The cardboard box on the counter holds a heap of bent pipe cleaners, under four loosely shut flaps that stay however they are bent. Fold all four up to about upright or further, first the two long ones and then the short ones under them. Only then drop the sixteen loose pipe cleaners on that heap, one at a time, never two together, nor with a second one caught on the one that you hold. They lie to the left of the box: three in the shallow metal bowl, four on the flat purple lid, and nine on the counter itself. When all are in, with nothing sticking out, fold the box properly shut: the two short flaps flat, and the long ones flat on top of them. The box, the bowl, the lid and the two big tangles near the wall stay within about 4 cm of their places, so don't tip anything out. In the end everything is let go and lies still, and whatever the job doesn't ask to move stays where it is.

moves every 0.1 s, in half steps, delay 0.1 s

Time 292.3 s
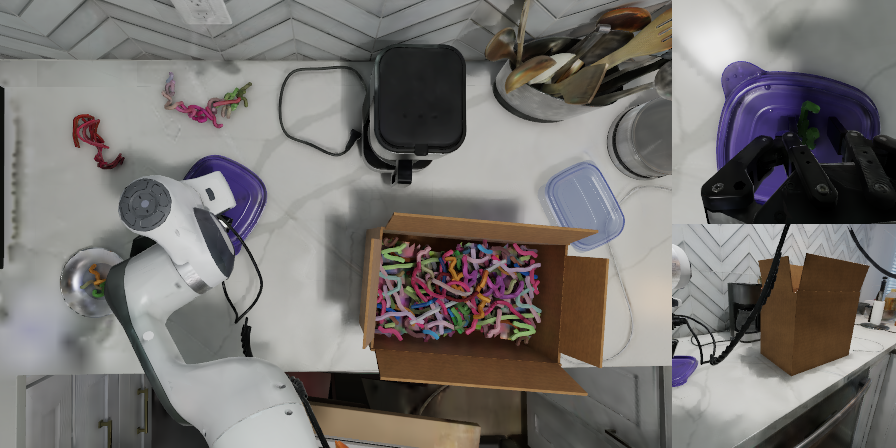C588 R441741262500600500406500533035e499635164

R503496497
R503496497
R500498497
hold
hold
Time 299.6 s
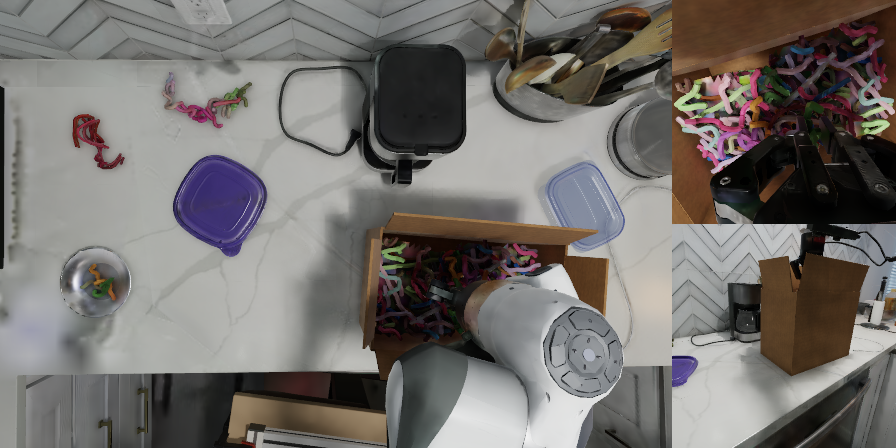C588 R550684228499600500407499536018e520612112

R507498504500494497490
R504498504
R500498506
R499498504
R499498504
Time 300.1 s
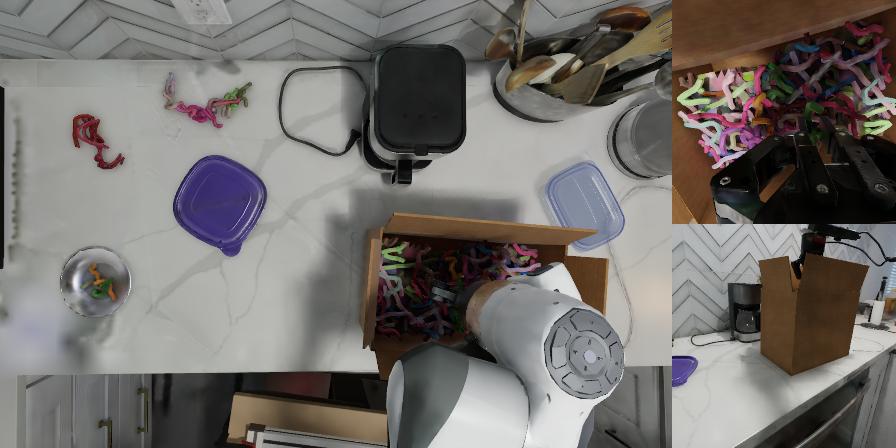C588 R551684229500600500406500533018e520612112

hold
hold
hold
hold
hold
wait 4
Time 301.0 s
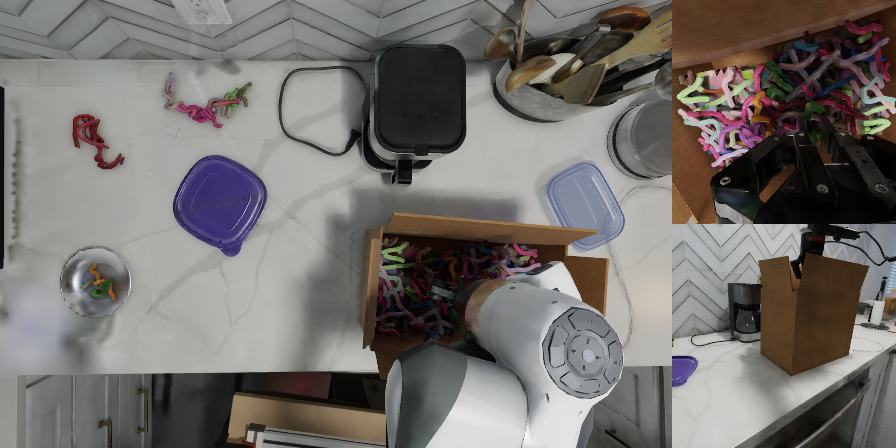C588 R551683229501600500406500533018e520612113

hold
hold
hold
hold
R476456496499500501537
R453414496499500501537
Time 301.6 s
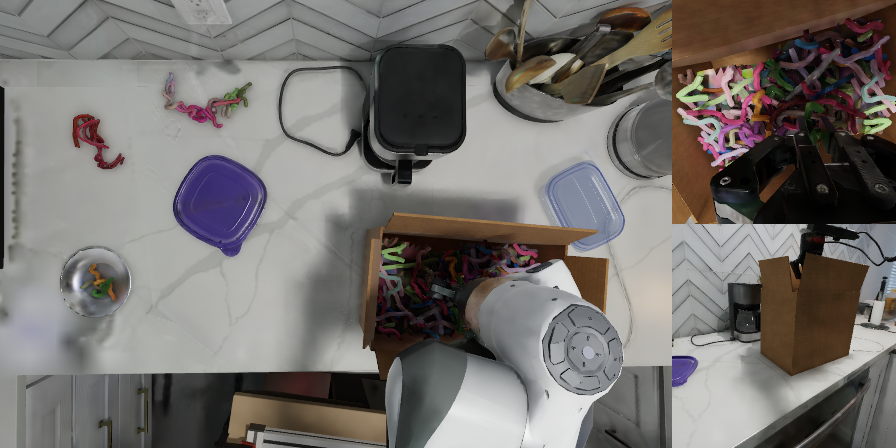C588 R551683229501600500406501533018e520612113

R428378496500492500537
R408362497501484501527
R390370495501478501517
R378380495500472503508
R383414497499472504500
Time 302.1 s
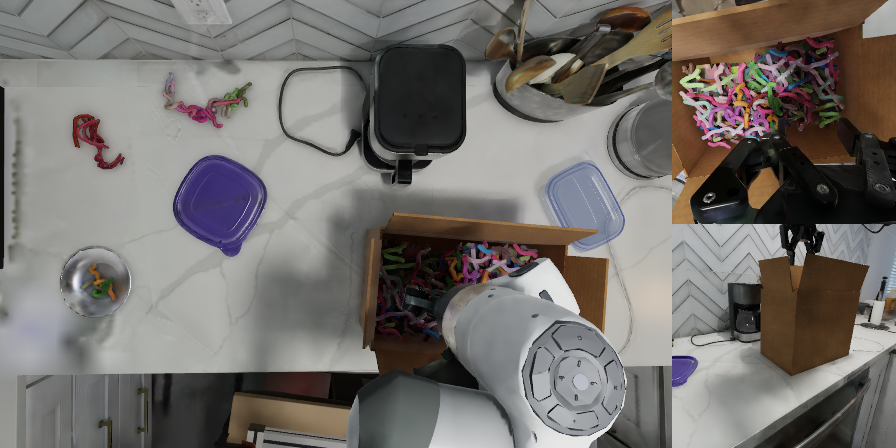C588 R538662229502600500403502523055e518612112

R388442500499472504500
R397464502497474506500
R422480502497480506500
R421494503497480506500
R415504504497480506500
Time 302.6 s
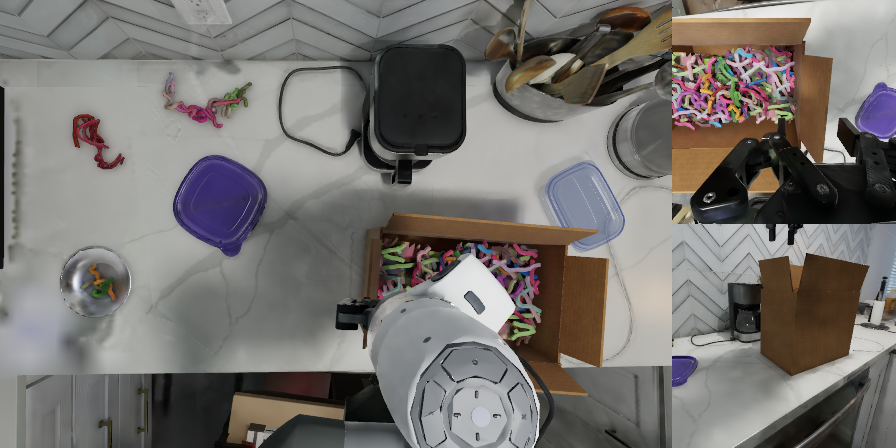C588 R521652229503600501400503509055e517612113

R402510502497478506500
R418508501497482506500
R418516501499480504500
R417522502500480506500
R408530502500478506500
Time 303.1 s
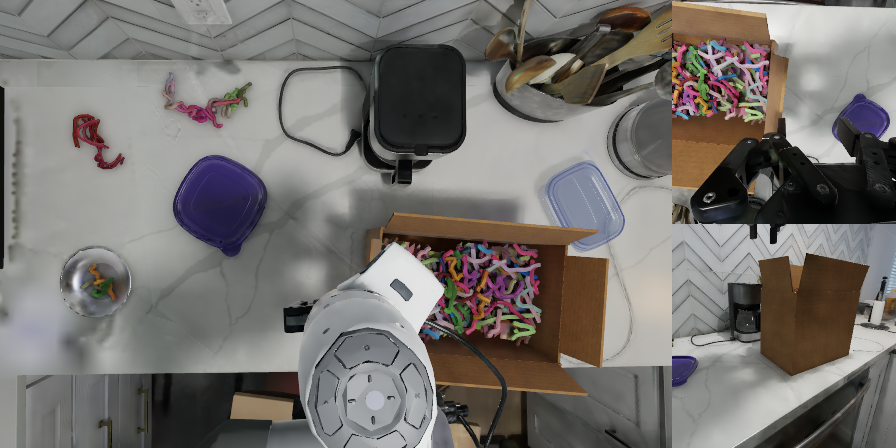C588 R505653229503600500400503495055e516612114

R421530503500482506500
R421538503501480504500
R419544505503480506500
R411550502503478506500
R426544501503482506500
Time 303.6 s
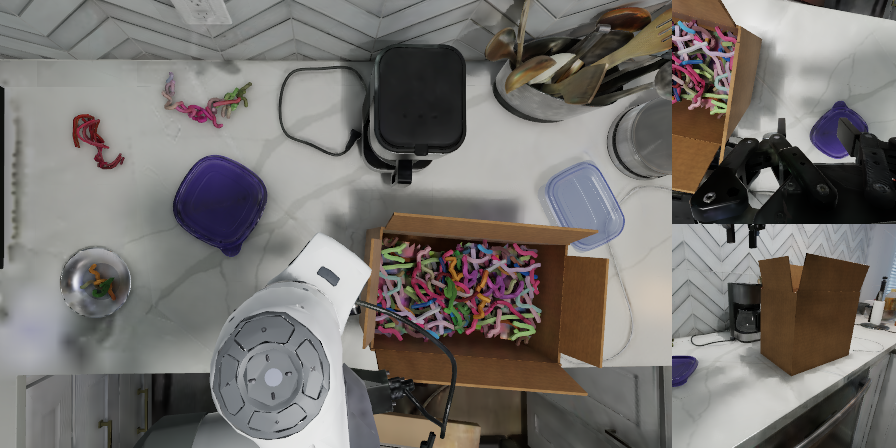C588 R491659230503600499402502483055e514613116

R425546499501480507500
R422550499501480507500
R415554498501478507500
R428548499501482504500
R426548498501480504500
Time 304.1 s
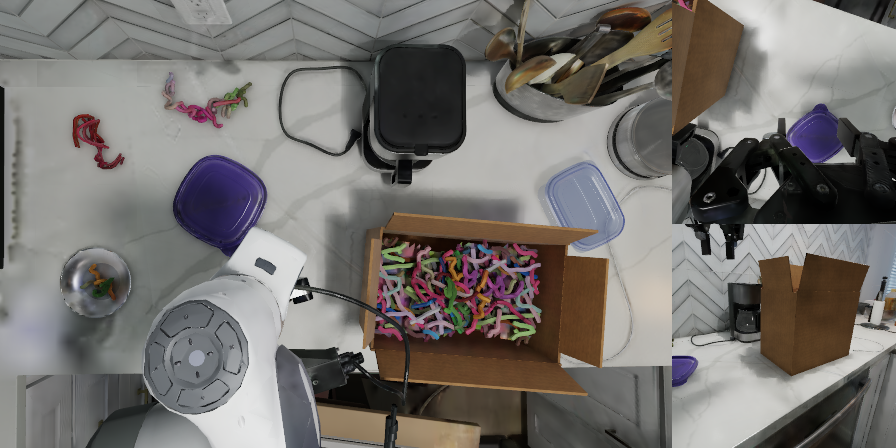C588 R478667231502600499405502470055e513613119

R424550498501480504500
R417554499501478504500
R431546499501482504500
R428548499501482504500
R426550501501480504500
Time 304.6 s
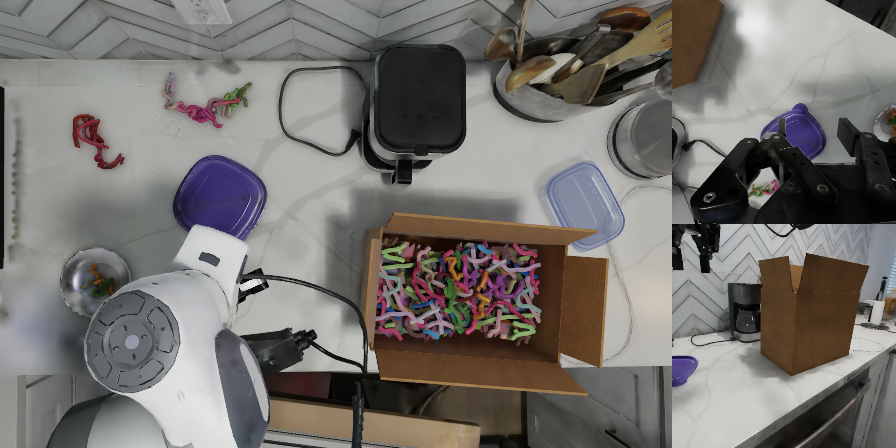C588 R464675231502600499409501459055e511613122

R418554501503478503500
R431546499503482503500
R431546499503480503500
R431548502504480501500
R422552502503478500500
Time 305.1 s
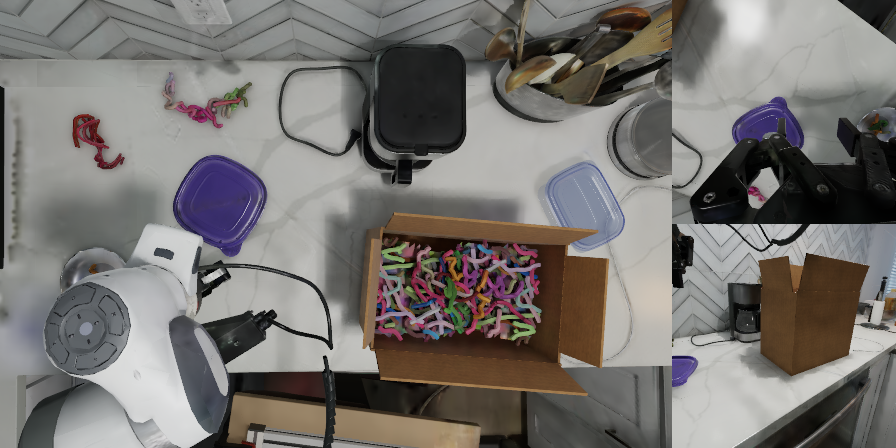C588 R452682231500600498414499449055e509614127

R435544501503482500500
R431544502503480500500
R427540506504480501500
R417542508504478501500
R428534508501482501500
